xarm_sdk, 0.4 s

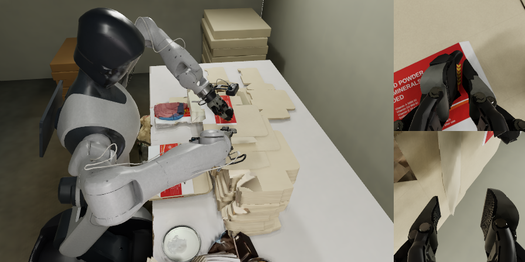R 473 -134 310, 40 74 -54, 2 59 81, 51. L 512 53 269, 64 -34 -69, -47 -88 1, 0. Camera 254 -909 996, 9 77 -63, 99 -12 0
right.set_servo_cartesian([473.0, -134.4, 309.5, 123.9, 12.8, 159.9])
right.set_gripper_position(356)
left.set_servo_cartesian([512.3, 52.8, 269.3, 179.4, -46.2, -27.5])
left.set_gripper_position(0)

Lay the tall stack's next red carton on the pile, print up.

right.set_servo_cartesian([477.7, -112.7, 289.9, 123.9, 12.7, 159.5])
right.set_gripper_position(355)
left.set_servo_cartesian([510.4, 52.7, 277.2, 179.3, -46.0, -27.6])
